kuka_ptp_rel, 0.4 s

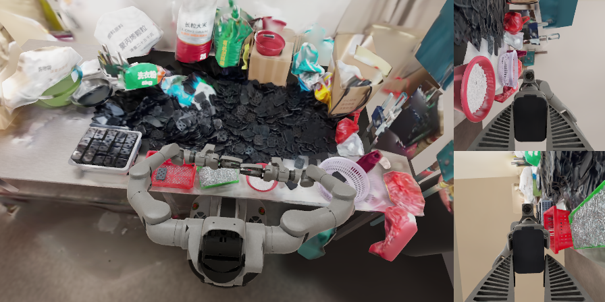R joints -13 -66 -111 -81 122 -49 63, 426 -69 212, 7 100 0, -5 1 -100, 51. L joints 23 45 89 -66 -117 58 -56, 457 -49 212, -7 -100 0, 0 0 100, 53. Camera -196 -19 1346, 54 3 -84, 7 -100 1

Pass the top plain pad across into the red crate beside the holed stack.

R: PTP_REL {A1 0.06, A2 -0.16, A3 -0.03, A4 -0.21, A5 -0.10, A6 0.01, A7 -0.34}
R: GRIP(67.6)
L: PTP_REL {A1 0.00, A2 0.00, A3 0.00, A4 0.01, A5 0.05, A6 0.00, A7 -0.02}
L: GRIP(49.6)
